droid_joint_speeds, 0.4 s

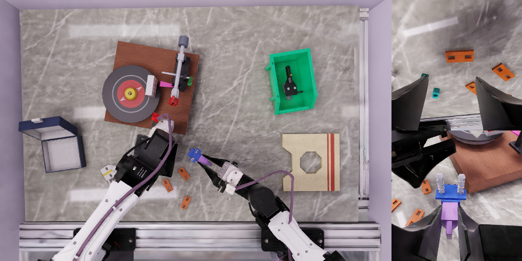R joints 38 96 20 68 -21 -1, 269 -17 98, 51 85 -12, 86 -51 -2, 20. L joints -33 102 70 -50 -3 -20, 261 129 51, 15 -3 -99, -22 -98 0, 67. Camera 359 1 856, 0 1 -100, 0 -100 -1

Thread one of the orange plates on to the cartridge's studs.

[0.00, 0.00, 0.00, 0.00, 0.00, 0.00, 1.00, -0.01, 0.09, 0.02, 0.07, -0.02, -0.06, 0.23]
